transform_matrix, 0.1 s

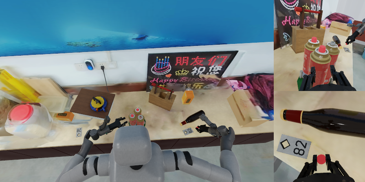R 292 -542 42, 43 31 -85, 57 -82 -1, 20. L 347 82 168, 42 -91 -4, -88 -42 24, 36. Camera -85 -13 1249, 55 -1 -83, -5 -100 -2
right matrix: 0.702 0.568 0.431 0.292 0.476 -0.823 0.310 -0.542 0.530 -0.012 -0.848 0.042; gripper: 0.020
left matrix: 0.233 -0.877 0.421 0.347 0.065 -0.418 -0.906 0.082 0.970 0.239 -0.040 0.168; gripper: 0.036

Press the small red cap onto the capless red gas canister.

right matrix: 0.634 0.612 0.473 0.306 0.452 -0.789 0.415 -0.506 0.627 -0.050 -0.777 0.061; gripper: 0.000
left matrix: 0.434 -0.811 0.394 0.353 0.206 -0.336 -0.919 0.088 0.877 0.480 0.021 0.196
